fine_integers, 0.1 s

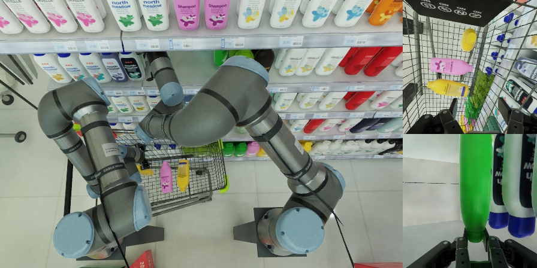R 713 153 204, 94 34 -1, -34 94 -1, 28. L 390 254 -390, 20 -22 -95, 95 27 14, 72. Camera -4 -48 948, 37 1 -93, -2 -100 -1
71273,15301,20420,-2835,15661,2645,2784,38994,25448,-38976,17321,22552,-754,7241

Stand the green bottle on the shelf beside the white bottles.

71574,15398,19335,-2856,15685,2631,33,38768,27196,-40286,18288,22821,-274,7260
